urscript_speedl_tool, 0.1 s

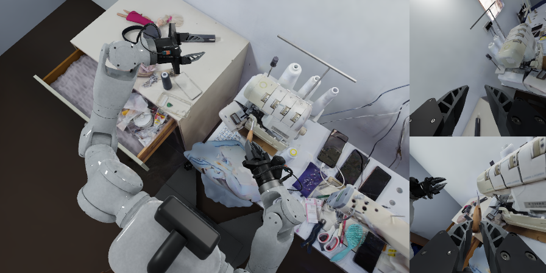R 152 803 230, -26 29 92, 79 61 3, 15. L -13 681 525, 88 32 35, 5 66 -75, 32. Camera 1044, 0 95 31, 100 0 0

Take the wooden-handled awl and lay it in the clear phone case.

speedl(in_tool([-0.004, 0.004, 0.002, 0.00, 0.00, 0.00]), a=5) # right
rq_move(255) # right
speedl(in_tool([0.000, 0.000, 0.000, 0.00, 0.00, 0.00]), a=5) # left
rq_move(158) # left
